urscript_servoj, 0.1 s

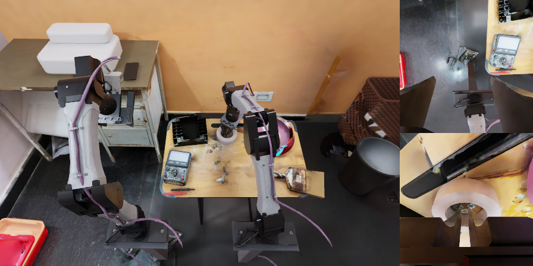R joints 12 135 112 -63 0 44, 430 -108 19, 6 2 -100, -52 -85 -5, 10. L joints 10 85 111 -88 6 11, 273 269 312, 48 -1 -88, -3 -100 -1, 87. Camera -178 -24 905, 57 4 -82, 2 -100 -3
servoj([0.2154, 2.3591, 1.9594, -1.1062, -0.0080, 0.7694]) # right
rq_move(226) # right
servoj([0.1767, 1.4843, 1.9394, -1.5317, 0.0992, 0.1866]) # left
rq_move(0) # left

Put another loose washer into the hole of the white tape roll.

servoj([0.2151, 2.3534, 1.9589, -1.1107, -0.0077, 0.7690]) # right
rq_move(255) # right
